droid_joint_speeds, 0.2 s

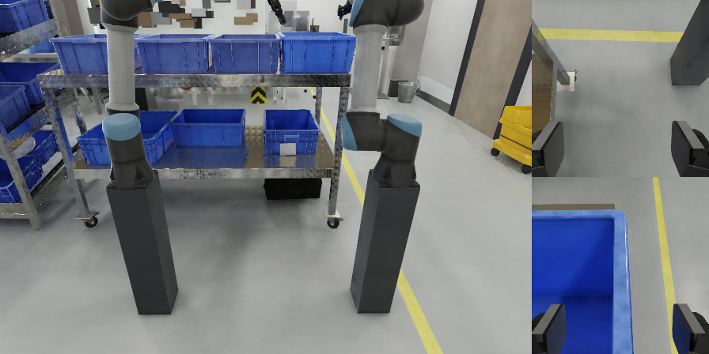R joints -189 -70 69 -148 -82 -5, 816 -444 754, 86 0 -50, 0 -100 0, 59. L joints -247 -81 64 -100 -100 20, 330 -76 744, 0 -47 -88, -100 0 0, 60. Camera -1045 -3 758, 89 -1 -45, -1 -100 0

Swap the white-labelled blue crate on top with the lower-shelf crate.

done
